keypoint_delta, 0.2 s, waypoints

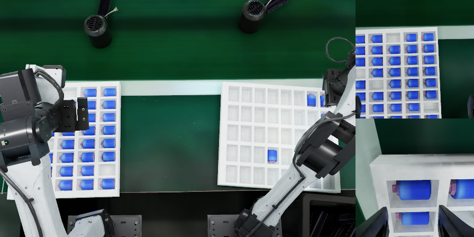R 448 996 333, -1 100 -1, -5 -1 -100, 48. L -258 745 222, -2 88 47, 100 2 1, 98. Camera 1060, 0 97 26, 100 0 0

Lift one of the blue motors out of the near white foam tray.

R503504499500500506500500497
